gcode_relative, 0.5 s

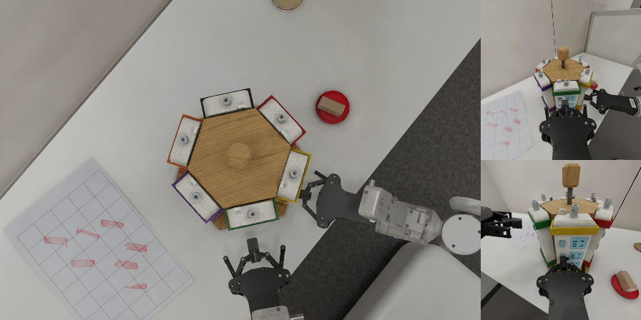R 593 -44 99, 88 40 -27, 42 -91 0, 0. L 598 67 176, 73 -60 -35, -63 -78 1, 0. Camera 650 35 951, 6 -7 -100, -77 -64 0

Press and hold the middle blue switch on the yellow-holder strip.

T2 G91 G1 X40.7 Y21.5 Z-0.3 A0.2 B-0.1 C-8.1 S0.0
